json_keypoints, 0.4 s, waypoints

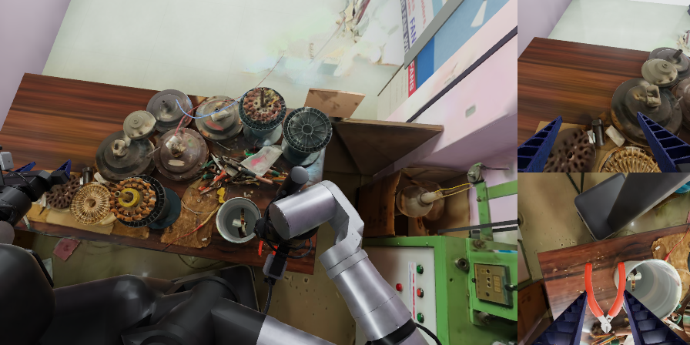R 93 -360 209, -22 26 -94, 50 86 12, 48. L 437 217 206, 79 -12 -60, -14 -99 2, 103. Camera 98 -331 949, 25 -5 -97, -20 -98 0
{"right": {"points": [119.3, -390.7, 322.0, 76.0, -389.0, 205.1, 110.0, -330.5, 213.2]}, "left": {"points": [341.6, 231.8, 277.0, 428.3, 156.1, 206.7, 445.6, 278.2, 204.5]}}

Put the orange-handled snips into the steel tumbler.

{"right": {"points": [189.8, -342.2, 363.9, 121.5, -314.4, 268.5, 131.7, -292.0, 270.9]}}
